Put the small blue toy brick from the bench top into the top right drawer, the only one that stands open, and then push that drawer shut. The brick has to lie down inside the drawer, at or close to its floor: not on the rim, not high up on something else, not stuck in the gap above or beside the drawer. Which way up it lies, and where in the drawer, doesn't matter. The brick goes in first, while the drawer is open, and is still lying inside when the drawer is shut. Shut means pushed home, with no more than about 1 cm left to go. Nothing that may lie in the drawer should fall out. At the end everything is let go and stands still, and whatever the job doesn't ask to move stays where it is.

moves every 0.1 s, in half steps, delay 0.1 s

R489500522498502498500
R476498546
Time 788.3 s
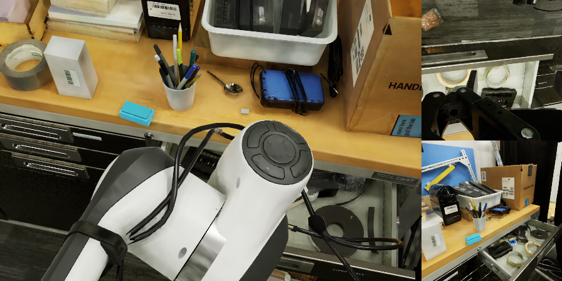C558 R498686322481597514405478520087e454605207

R462498572497504495500
R454498588497506493500
R455496597495506493500
R456494599495506493500
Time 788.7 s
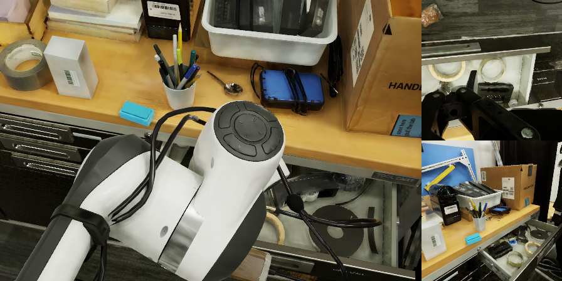C558 R492686331484598515404481521087e457602212

R458494601495506495500
R457494603495508495500
R457494605493508494500
R455494605493508494500
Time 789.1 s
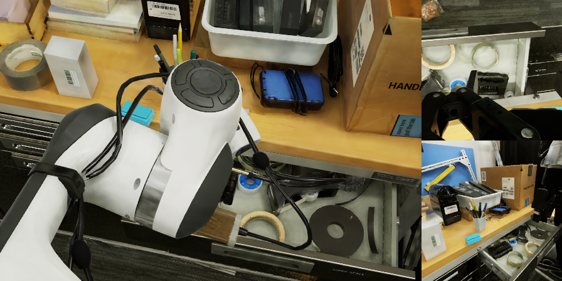C558 R485686343488598514404485524087e460596221

R453494606495506495500
R452496608495506495500
R452496608495508495500
R452496608495508495500
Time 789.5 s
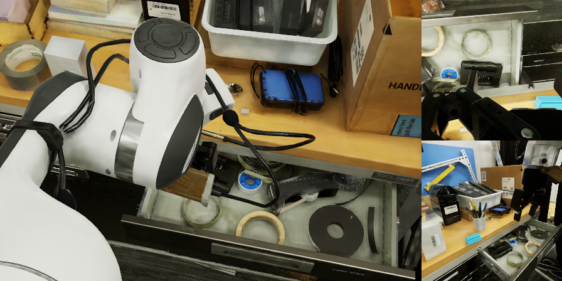C558 R478685356493599513404489526087e461591234

R452496608495508495500
R452496608495508495500
R454498609495506495500
R456500609495506493500
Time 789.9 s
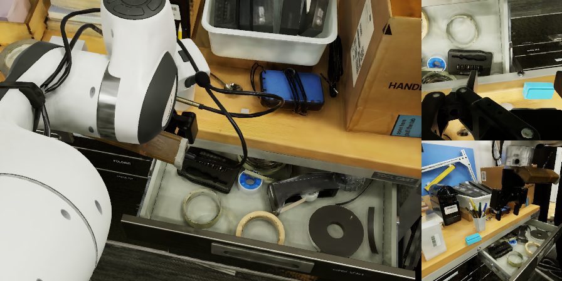C558 R471685369495599511405492529087e462588247

R458504610496506491500
R458506610496508491500
R459518606496508491500
R461530604495506493500
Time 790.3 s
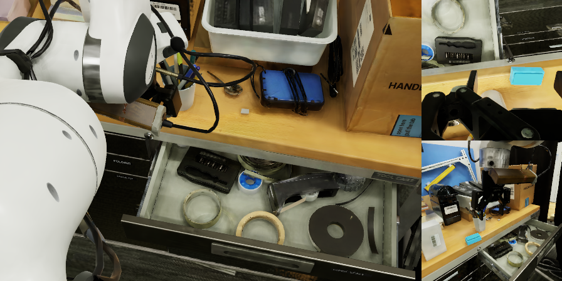C558 R464685382499599510405496532087e463588260

R465538597497506493500
R475532578497504495500
R483536560
R490536547
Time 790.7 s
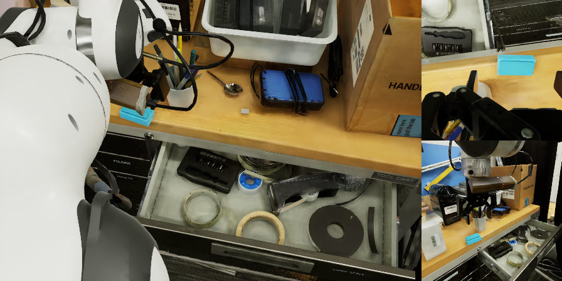C558 R460691392501600508406498533087e465589272

R494534538
R493532531
R494526527
R493520525
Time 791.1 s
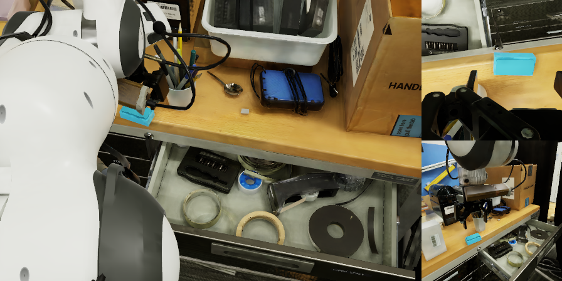C558 R460697395501600508406499533087e466590278

R495516523501504496500
R495516523
R495516523
R493516521
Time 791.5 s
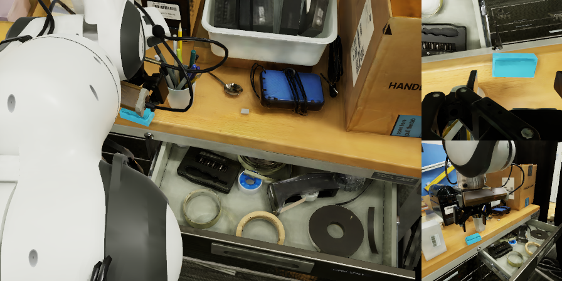C558 R459699396502600507406499534087e466591280

R496510520
R496504518
R497500516
R497498516
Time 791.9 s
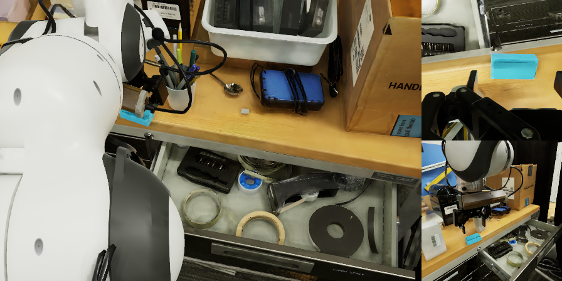C558 R459701397502600507406499534087e466591282

R497498516
R497498514
R498500510
R499500504
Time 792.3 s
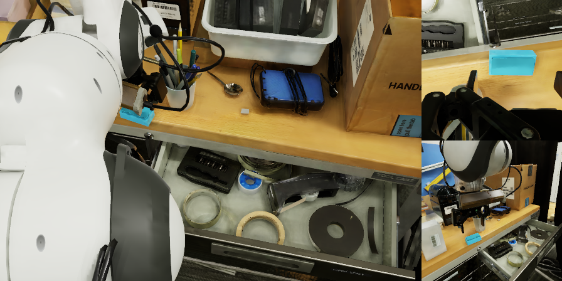C558 R459701399503600508406500535087e466591283

hold
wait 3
R500518498
R500538500
R500558502
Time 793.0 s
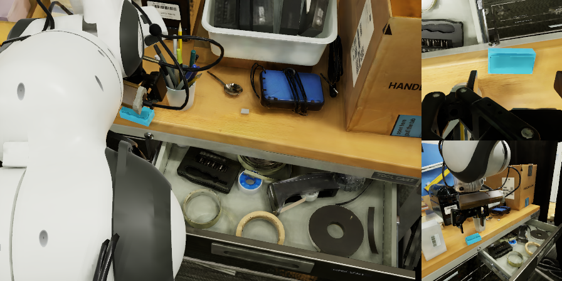C558 R459702399503600508406500535087e466592284

R499570504
R500564502
R502552500
R502532498
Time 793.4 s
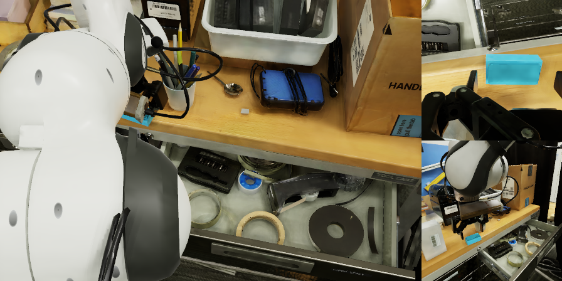C558 R458711400503600507406500535087e467594289

R503516495
R503506495502500500460
R504500493502500500460
R504500493502500500460
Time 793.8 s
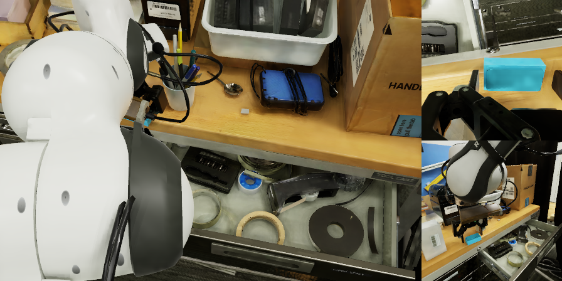C558 R458713401503600507406500535074e467594290

R504500493502500500460
R504502491502500500460
R504502491500500500460
R504502491500500500460
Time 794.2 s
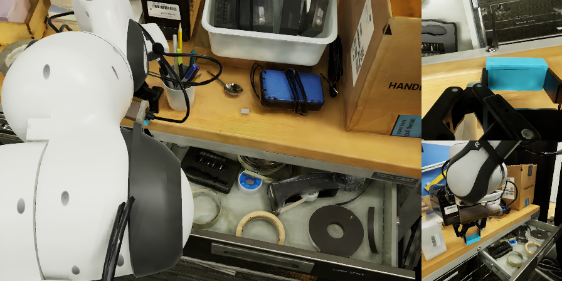C558 R458713401503600508406500535064e467594290

R504502491
R502502492
R501502494
R499502496
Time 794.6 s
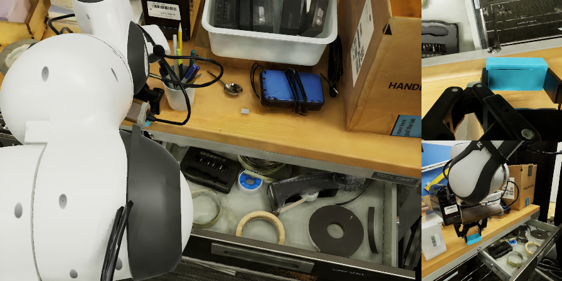C558 R459713400503600508406500535064e467594289

R499484496
R497466495
R495438493
R495414493
